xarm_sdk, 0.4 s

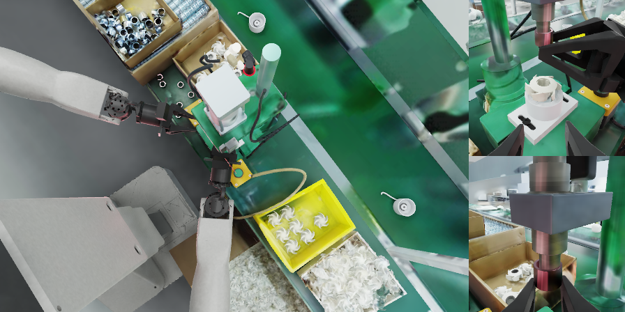R 476 73 177, 67 73 14, 74 -68 -1, 20. L 411 149 153, 68 -70 -21, -72 -69 0, 33. Camera 397 -85 1117, 6 9 -99, 82 -58 -1
right.set_servo_cartesian([476.3, 73.4, 177.4, -3.1, -82.2, -129.4])
right.set_gripper_position(189)
left.set_servo_cartesian([410.5, 148.8, 152.9, 179.6, -78.0, -45.6])
left.set_gripper_position(309)

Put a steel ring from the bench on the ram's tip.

right.set_servo_cartesian([478.2, 72.6, 189.3, -1.4, -82.0, -131.3])
right.set_gripper_position(0)
left.set_servo_cartesian([410.3, 148.7, 152.9, 179.5, -78.0, -45.6])
left.set_gripper_position(315)
